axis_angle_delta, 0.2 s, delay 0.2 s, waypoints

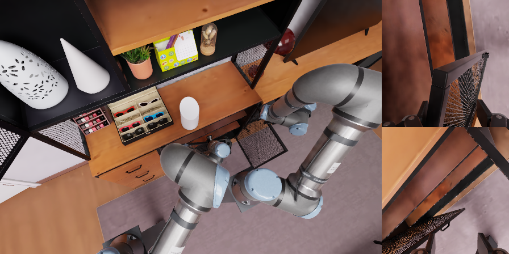R 296 -644 -417, 29 32 -90, -60 -68 -43, 53. L 328 -299 -537, 39 -5 -92, -91 14 -39, 62. Camera 53 -28 644, 35 -17 -92, -44 -90 0

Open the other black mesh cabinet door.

right position: 0.9 1.8 0.6; rotation: 0.39 -0.79 -0.47 1.1; gripper: 4.3
left position: -1.5 2.8 0.2; rotation: -0.15 0.31 -0.94 1.3; gripper: 6.2
